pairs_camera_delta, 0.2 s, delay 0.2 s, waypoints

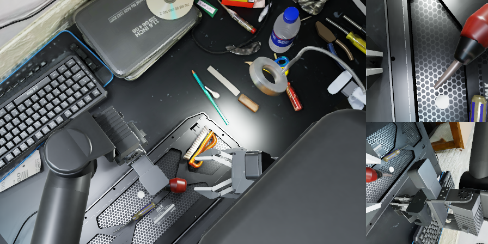R 38 106 739, -89 8 44, 3 -97 23, 55. L -122 68 870, 0 21 98, -78 61 -13, 17. Camera 879, 0 -22 -98

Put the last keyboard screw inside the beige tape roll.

R: position x=+0 y=+0 z=+1 rotation rx=+0.3 ry=+0.1 rz=+0.3 grip=+1 | L: position x=+2 y=+2 z=+3 rotation rx=-0.6 ry=+0.2 rz=+0.3 grip=-17
